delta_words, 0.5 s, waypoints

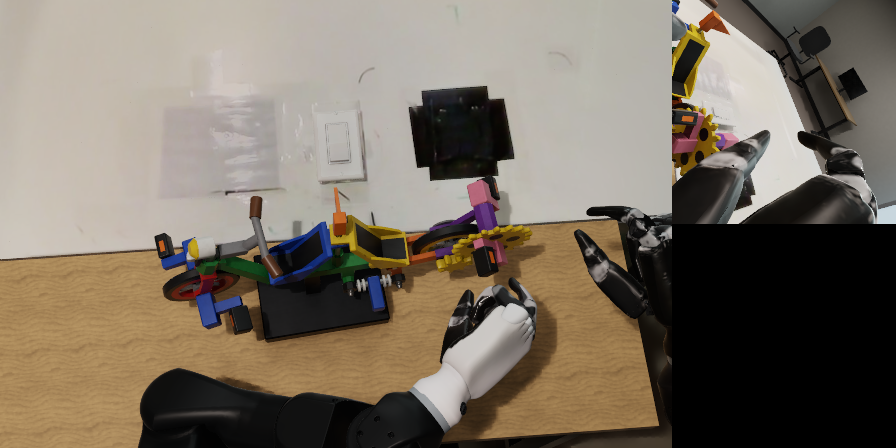R 252 792 301, -76 15 64, 28 -80 53, 20, tips 15 89 169, 14 128 188, 6 91 124, -8 97 116, -31 110 118. L 171 892 259, 3 46 89, 92 -36 16, 40, tips -12 92 164, -12 153 170, -3 110 116, 11 112 111, 35 114 109. Camera 1118, 0 94 35, 100 0 0

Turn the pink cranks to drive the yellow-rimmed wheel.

R right 0 open 3t500501500i500500500 L right 4 down 17 away 29 tipleft 1 open 8t500501500i500500500
